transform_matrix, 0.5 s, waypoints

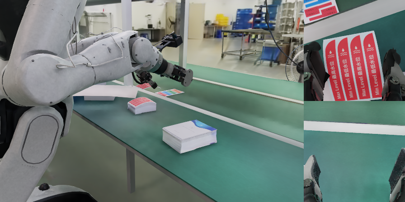R 384 -236 169, 88 6 -47, 7 -100 1, 100. L 465 28 84, 65 -15 -74, -30 -95 -7, 79. Camera -267 -864 370, 60 73 -31, 77 -64 0
right matrix: 0.465 0.068 0.883 0.384 0.038 -0.998 0.057 -0.236 0.885 0.007 -0.466 0.169; gripper: 0.100
left matrix: 0.697 -0.299 0.651 0.465 -0.269 -0.952 -0.149 0.028 0.664 -0.071 -0.744 0.084; gripper: 0.079

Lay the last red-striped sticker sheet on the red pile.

right matrix: 0.466 0.067 0.882 0.384 0.037 -0.998 0.056 -0.236 0.884 0.007 -0.467 0.169
left matrix: 0.675 -0.394 0.624 0.410 -0.334 -0.917 -0.218 -0.029 0.658 -0.061 -0.750 0.087; gripper: 0.072
